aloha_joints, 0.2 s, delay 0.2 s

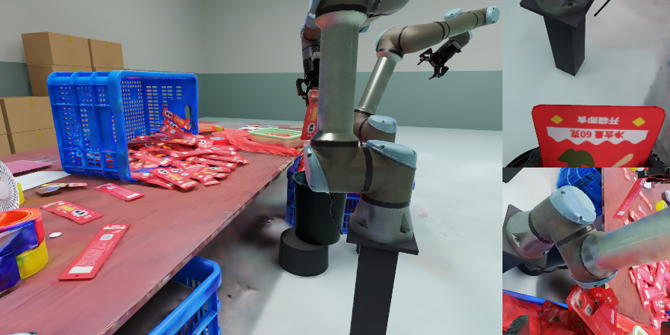R joints -45 -67 50 -19 -90 -61, -178 -669 845, 58 58 -57, 69 1 72, 88. L joints 19 -83 84 -66 -94 -5, 245 -55 713, -20 39 -90, 90 44 -1, 67. Camera 62 1084 790, 35 -90 -28, -93 -36 0
[0.327, -1.454, 1.460, -1.144, -1.640, -0.095, 0.77, -0.787, -1.169, 0.880, -0.333, -1.576, -1.059, 1.00]

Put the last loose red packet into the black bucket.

[0.276, -1.172, 1.638, -1.594, -1.683, -0.174, 0.34, -0.787, -1.169, 0.880, -0.333, -1.576, -1.059, 1.00]
